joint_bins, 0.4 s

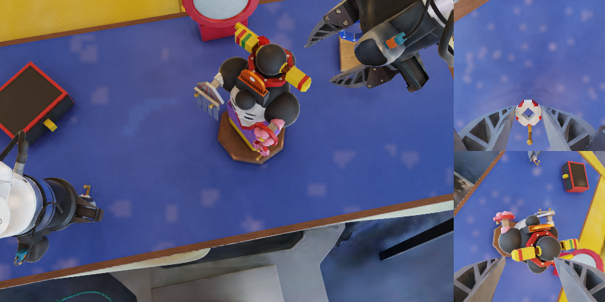R joints 55 -17 -46 -119 35 0 63, 362 -141 520, 16 50 -85, 78 47 42, 46. L joints -16 -7 51 -126 78 -40 -25, 304 243 249, 20 -17 -96, 39 92 -8, 23. Camera 78 31 1036, 34 -5 -94, -15 -99 0

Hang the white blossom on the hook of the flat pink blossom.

128 128 128 128 128 128 128 145 129 117 122 149 70 133 142 0
